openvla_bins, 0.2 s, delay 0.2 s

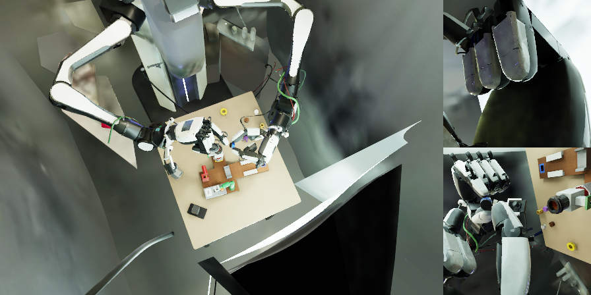R -5 -9 1239, 81 -8 58, -54 30 79, 35, tips 43 104 66, 46 42 73, 22 75 5, 35 74 -9, 46 75 -28. L 40 -8 1267, -79 -13 -59, 2 97 -24, 15, tips 39 -94 71, 39 -52 72, 22 -73 14, 36 -74 -2, 51 -73 -16. Camera 1452, 0 -28 -96

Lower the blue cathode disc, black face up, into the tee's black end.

128 128 128 128 128 128 86 128 128 128 128 128 128 128 128 128 128 128 128 128 128 128 125 129 124 128 115 129 12 128 128 128 128 128 128 128 128 128 128 128 128 128 128 128
